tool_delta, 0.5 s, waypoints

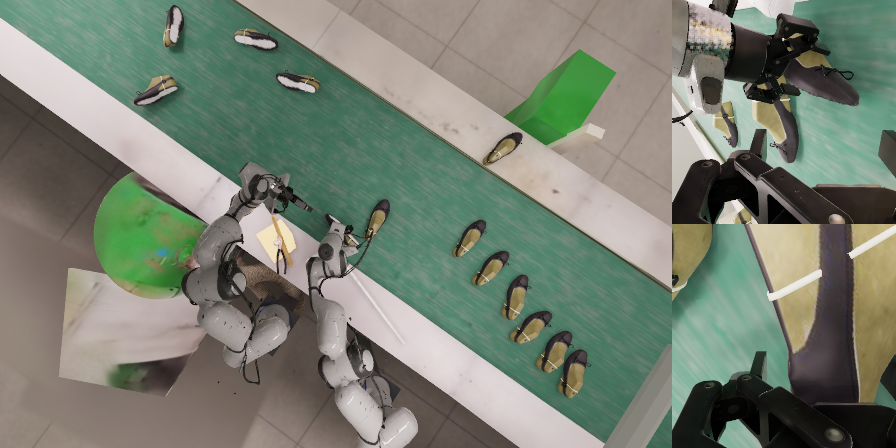R 13 1483 64, 18 93 31, -88 30 -37, 89. L -141 1333 163, 72 56 -40, -42 82 39, 89. Camera 1511, -1 100 6, 100 1 0

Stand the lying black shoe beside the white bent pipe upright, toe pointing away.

R502487502509499500499 L500501500
